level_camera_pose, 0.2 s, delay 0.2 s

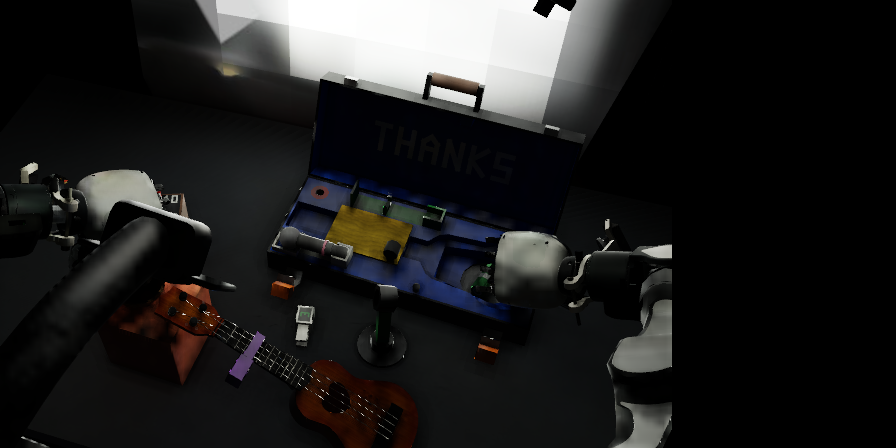R 266 917 647, 2 100 3, -93 1 38, 16, tips -48 -92 64, -48 -49 69, -30 -74 2, -42 -74 -12, -52 -71 -29. L -238 807 587, 6 99 -9, 85 -1 52, 51, tips 9 -108 79, 10 -31 81, 18 -73 14, 36 -72 6, 55 -70 -2. Camera 938, 0 77 64, 100 0 0
R566729412502600503407501538016t500500500i500500500m500500500r500500500l500500500 L440702397506599491585499552051t500500500i500500500m500500500r500500500l500500500

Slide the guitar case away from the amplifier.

R571729411505600503408504540000 L441704396506599491585500553029
